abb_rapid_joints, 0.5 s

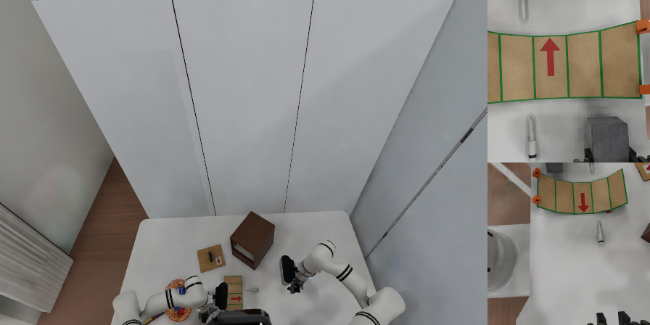R joints 32 78 -107 -99 -106 -92 130, 291 -209 155, 1 24 -97, 100 0 1, 18. L joints -39 -98 139 99 132 86 -159, 227 149 43, -1 0 -100, -100 2 1, 40. Camera -48 -35 1271, 69 -1 -72, -4 -100 -3
T_ROB_R: MoveAbsJ [31.6,78.3,-107.2,-99.1,-105.6,-91.5,130.5], vmax, fine, tool0;
T_ROB_R: g_MoveTo 18.4;
T_ROB_L: MoveAbsJ [-39.4,-98.1,139.1,99.3,131.9,85.9,-158.9], vmax, fine, tool0;
T_ROB_L: g_MoveTo 39.8;

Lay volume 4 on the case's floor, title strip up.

T_ROB_L: MoveAbsJ [-38.9,-98.8,139.5,98.2,132.6,84.9,-158.3], vmax, fine, tool0;
T_ROB_L: g_MoveTo 56.2;
